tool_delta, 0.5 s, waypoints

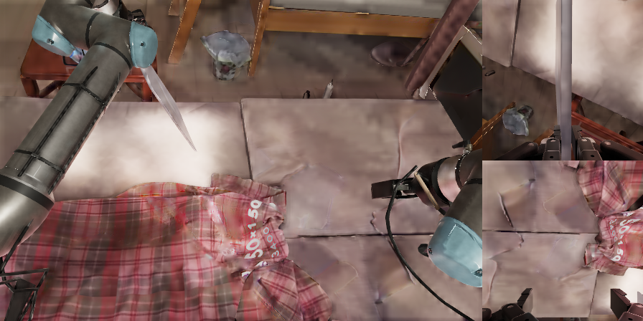R 381 576 424, -6 88 47, -99 0 -13, 87. L -210 608 865, 15 85 50, -85 37 -38, 15. Camera 993, 10 77 63, 99 -13 0

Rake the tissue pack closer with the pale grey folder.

L496510522498500499485
